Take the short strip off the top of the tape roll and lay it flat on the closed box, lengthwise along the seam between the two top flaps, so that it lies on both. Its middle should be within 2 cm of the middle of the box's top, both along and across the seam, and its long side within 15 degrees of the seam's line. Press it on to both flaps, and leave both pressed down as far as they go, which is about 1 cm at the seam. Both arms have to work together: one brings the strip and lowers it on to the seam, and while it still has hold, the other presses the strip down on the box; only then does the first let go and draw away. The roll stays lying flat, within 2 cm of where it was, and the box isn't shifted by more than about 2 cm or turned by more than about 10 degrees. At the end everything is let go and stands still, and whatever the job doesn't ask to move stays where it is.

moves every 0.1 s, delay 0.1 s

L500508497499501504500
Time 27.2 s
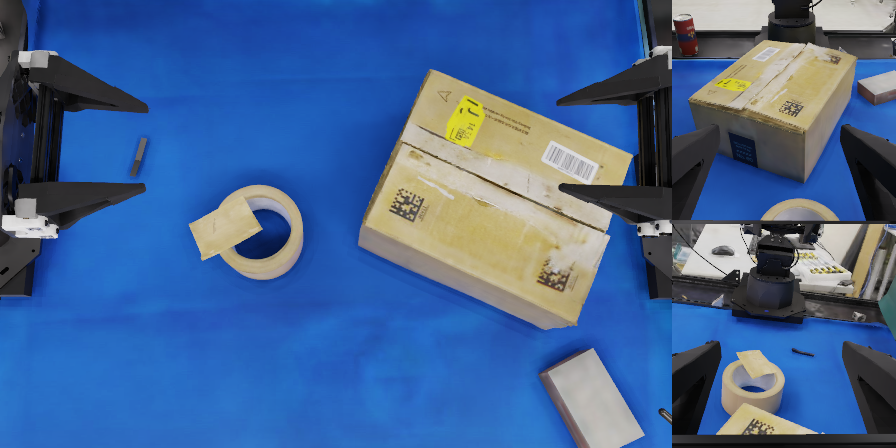C578 R545617291400501501501486599065 L460622293600508503503500400065

L500516494497502508500
L501528489495503515500
L501537487493503520500
L502543485493501524500
L502543486493500526500
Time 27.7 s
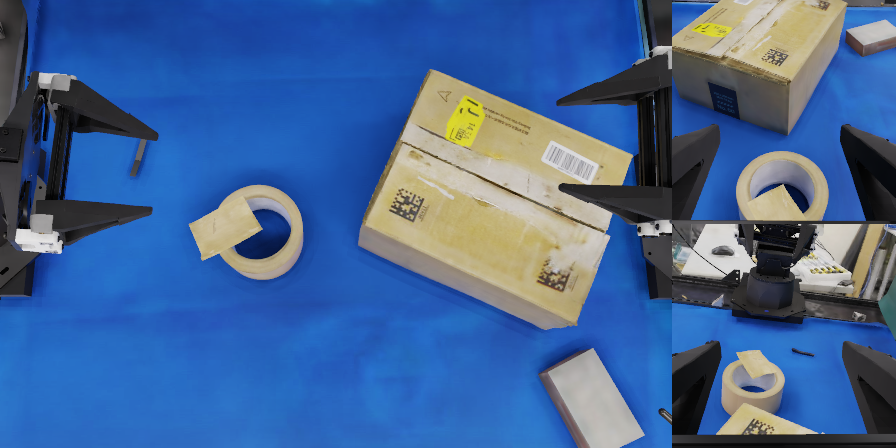C578 R545617291400501501501486599065 L459636289595531498500492400065

L503526490497498517500
L503522491500496514500
L504513494503496508500
L504523492505495513500
L504532493505489516500
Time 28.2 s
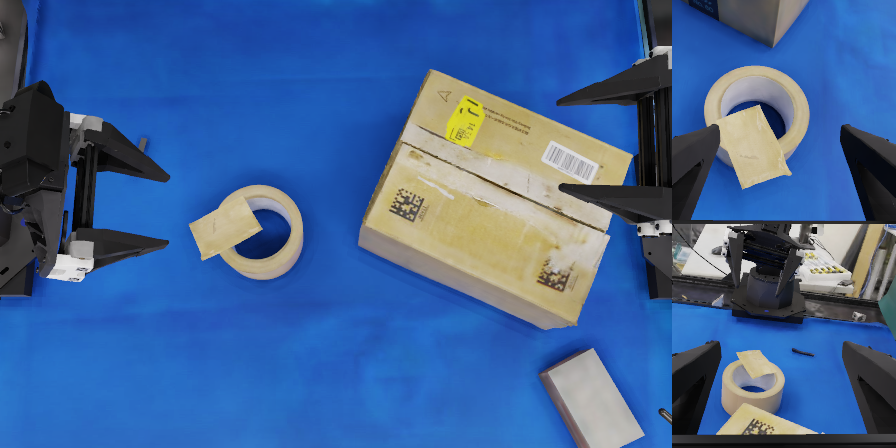C578 R545617291400501501501486599065 L459650285584555501511486402065

L504539493505484518500
L504534495507483513500
L505529497508483509500
L505521499507486505500
L505514500506488502500
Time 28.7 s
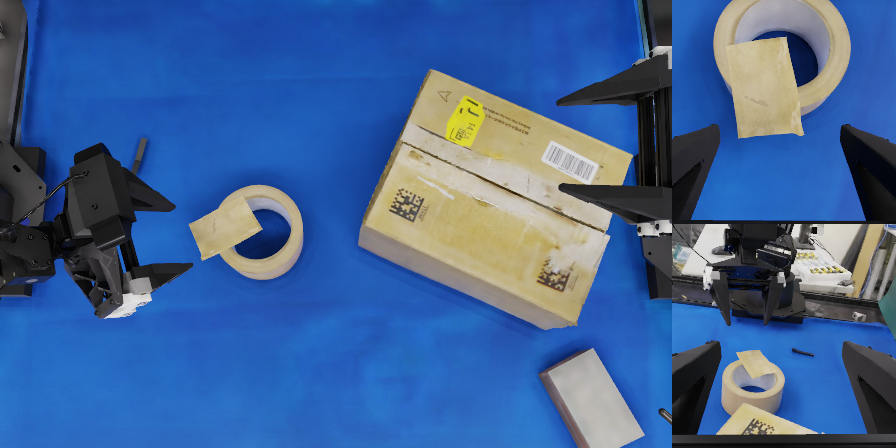C578 R545617291400501501501486599065 L459667282566572524538496408065

L505507500504492500500
L505502500503495499500
L505497500502497498500
L504495500
L504494499
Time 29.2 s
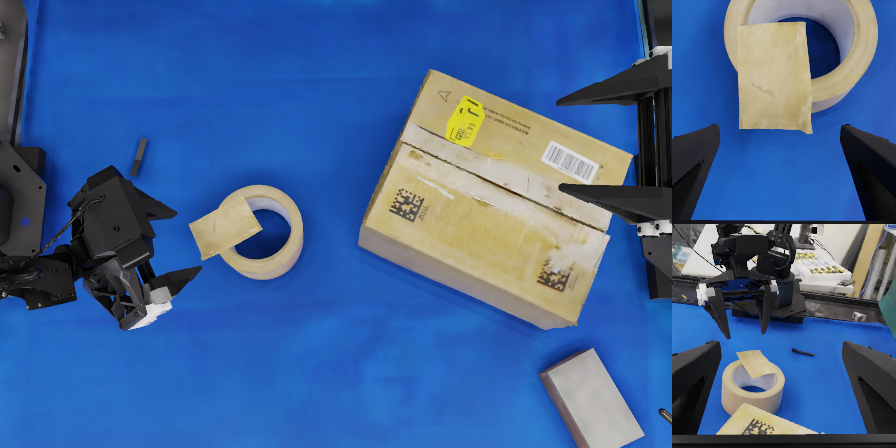C578 R545617291400501501501486599065 L459671283562572532545500411065

L505494499
L505494499
L505494499
L503495499
L502497500
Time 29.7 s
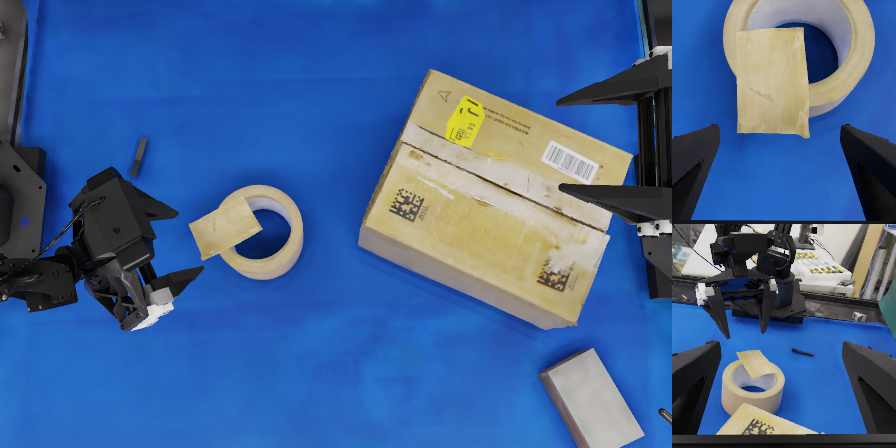C578 R545617291400501501501486599065 L460670282563571532546500411065

L501498500
hold
hold
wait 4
L504504504500500500493
L508507508500499500493
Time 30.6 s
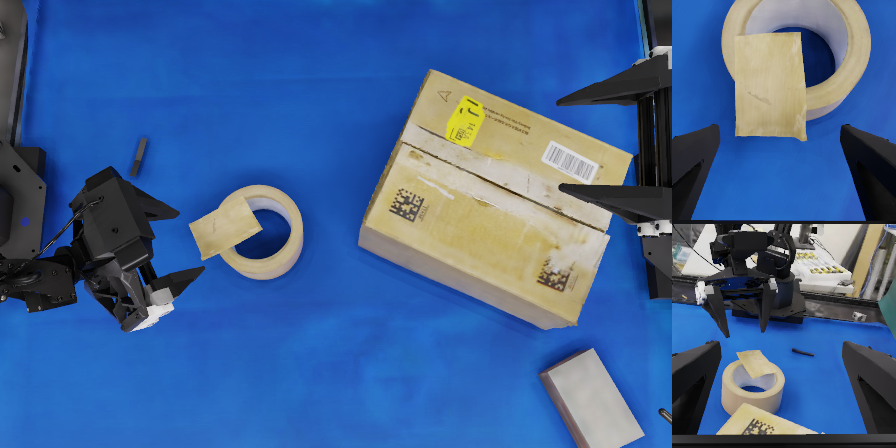C578 R545617291400501501501486599065 L460670282564570532545499411063

L510516511
L510521511500498501500
L506522508
L502521506
L500517504
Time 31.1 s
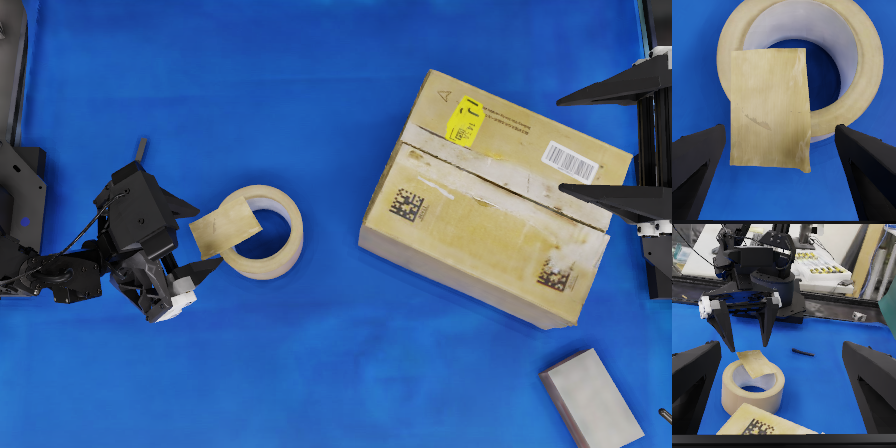C578 R545617291400501501501486599065 L465676285564570532547497412059

L497515504502499502500
L495511505
L494507504
L494505503
L494505503
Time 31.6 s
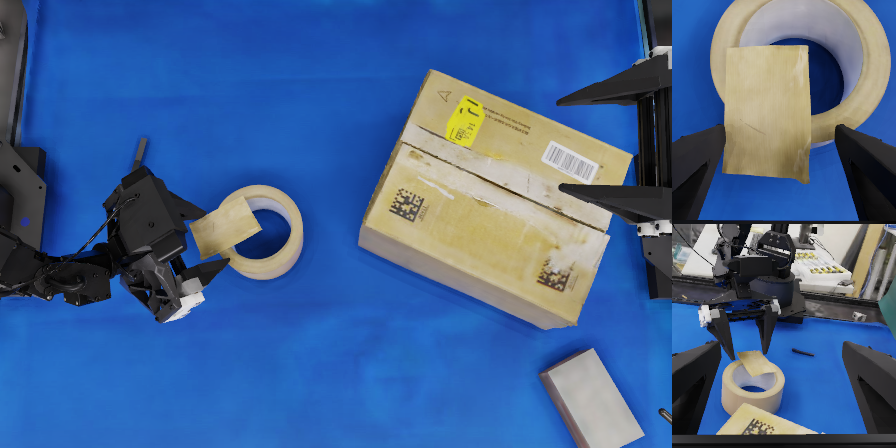C578 R545617291400501501501486599065 L466678285564569533548498412059

L494505503
L494505502
L495505502
L497503501
L498502500
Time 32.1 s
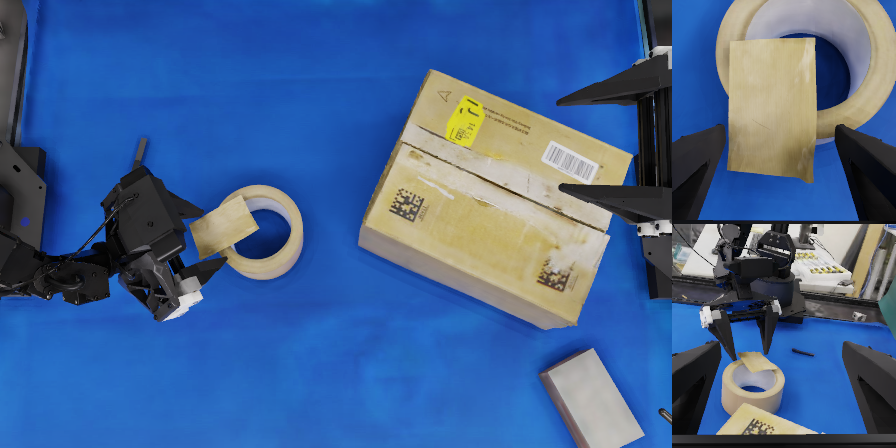C578 R545617291400501501501486599065 L465679286563570534548499412059

hold
hold
hold
hold
L497500501500502500495
L495500501499504500495
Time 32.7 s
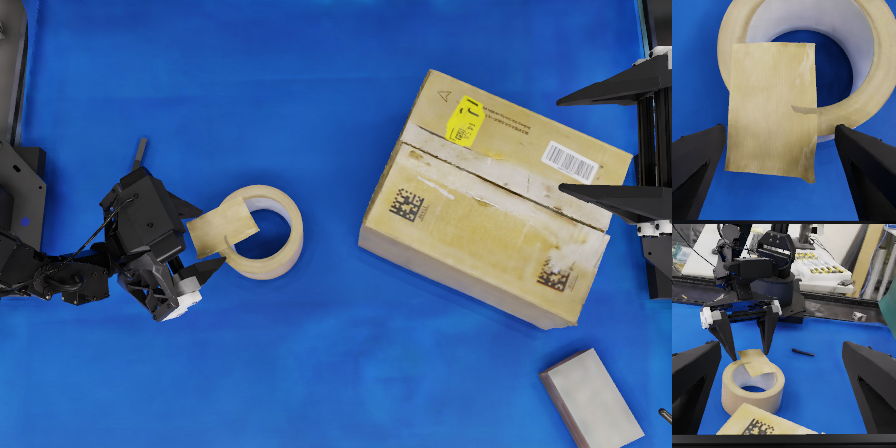C578 R545617291400501501501486599065 L464680286562570534548500412057

L496499501499504500492
L498499502499502499492
L500500503500500499492
L501499503500499499492
L501499503500499500492
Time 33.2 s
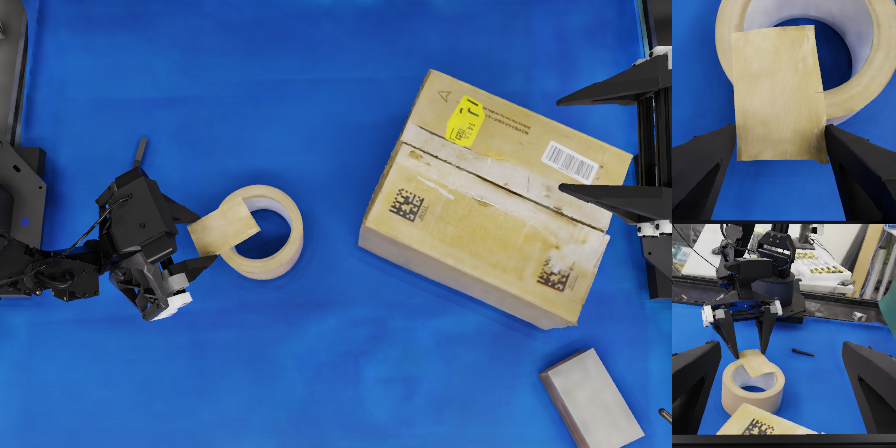C578 R545617291400501501501486599065 L463680286564570531544500410047

L501499503500499500495
L501499503500499500495
L501499502500499500506
hold
hold
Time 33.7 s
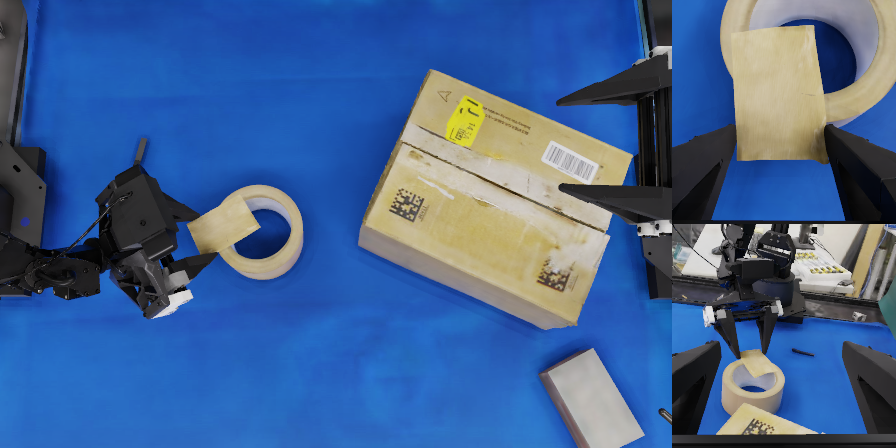C578 R545617291400501501501486599065 L463680286563571531545500410047

hold
hold
hold
hold
R500500500500500500460 L501491500500502499500
R500500500500500500460 L502483499500505499500
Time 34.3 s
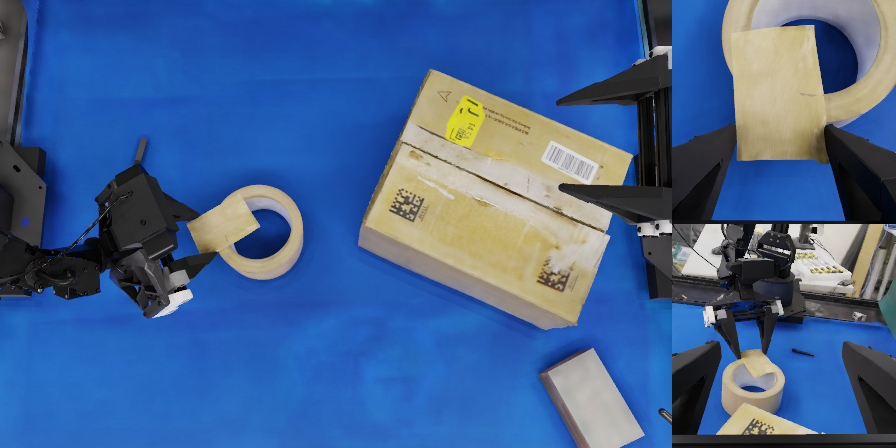C578 R545617291400501501501486599051 L462679287563571532544501410047

R506507499499500497460 L508469499499510499500
R511514499498499493479 L514459499498513499500
R519524498496499487491 L531451501497517499500
R523532498494499483500 L545448502497519498500
R525537498494501480500 L556455502495518497500
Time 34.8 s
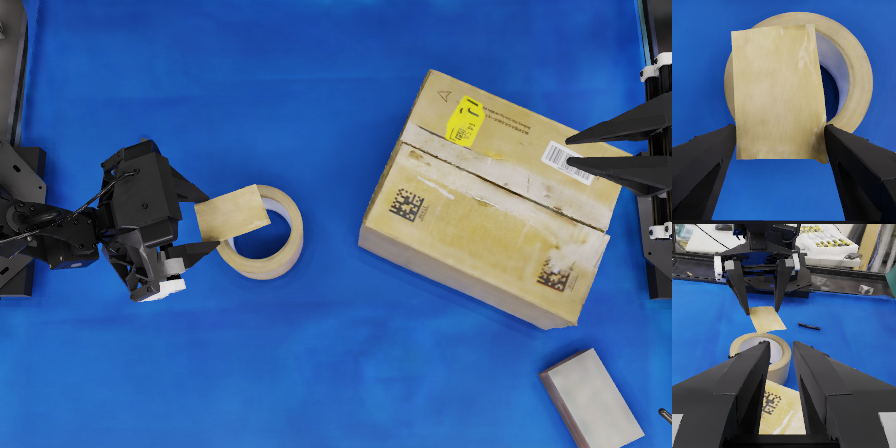C578 R550623291401514501499491600011 L470663288567572518520505402047

R516525498496501486500 L543469500494511496500
R515525498496501485500 L542476500494509497500
R510516498498501490500 L534482498496508498500
R510520498498502486500 L546481501495509497500
R506513498499501490500 L538486500496507497500
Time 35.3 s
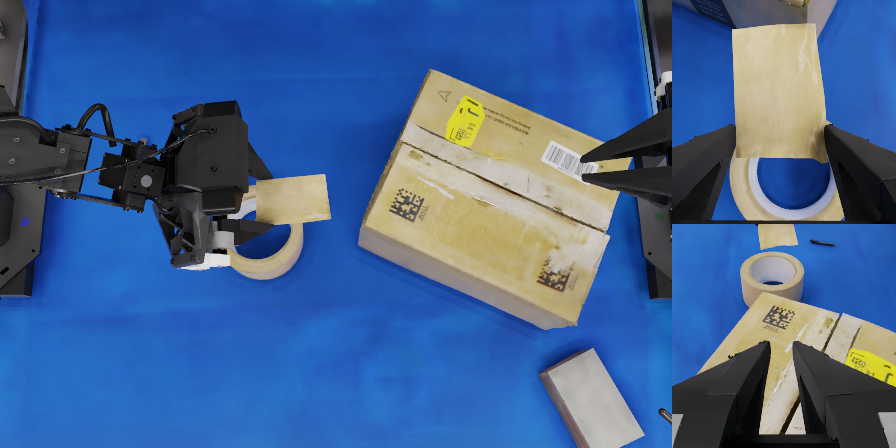C578 R557634291406535502502499600011 L487654290569572503500504400047

R508516498499502487500 L551484503495509497500
R506516499498504484500 L564485504496513497500
R505519500498506480500 L575485506496515497500
R502514501500507481500 L577489507495515498500
R499511502501507483500 L577491507496516498500
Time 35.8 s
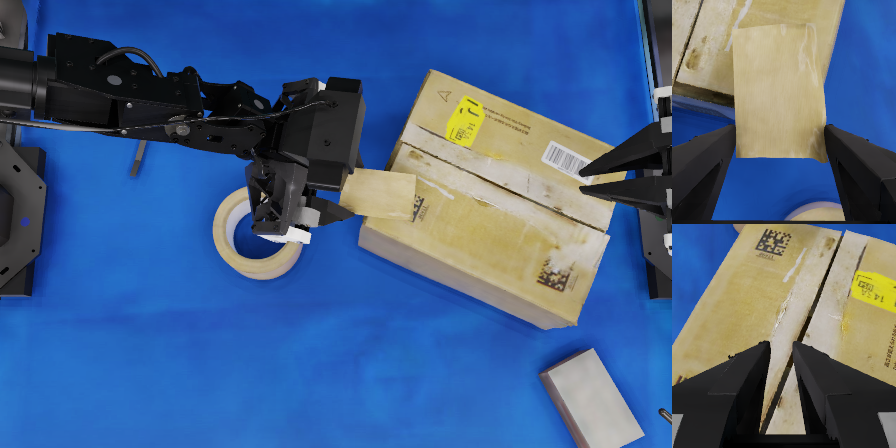C578 R560644292419559506511504599011 L512652293567573486477503403047

R497507502501506487500 L571494506497516497500
R496503502501505490500 L564495505497515497500
R496500501501503494500 L551495503498513497500
R497498500501502497500 L542494502498511497500
R497496499 L529491500499507496500
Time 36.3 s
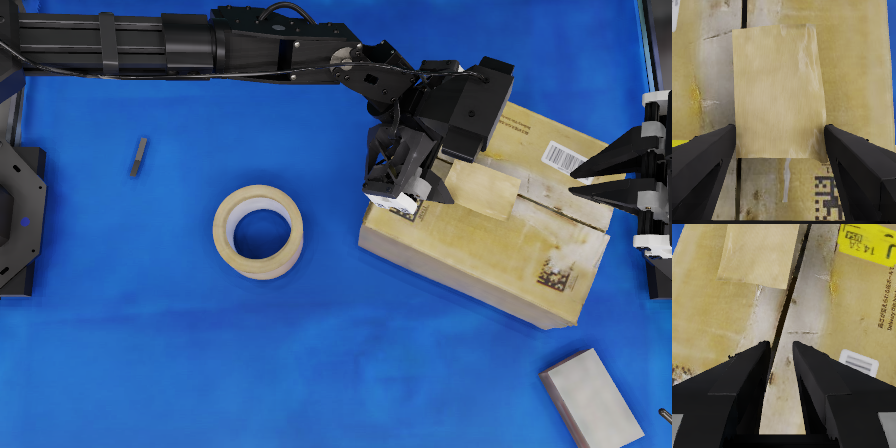C578 R560648293430571513519501598011 L537655296561573469455500411047

R497496498 L520489500499504496500
R497495498 L513487498499502496500
R497494498 L508486498499501497500
R497495499 L506484498500500496500
R498496499 L505485499500499496500
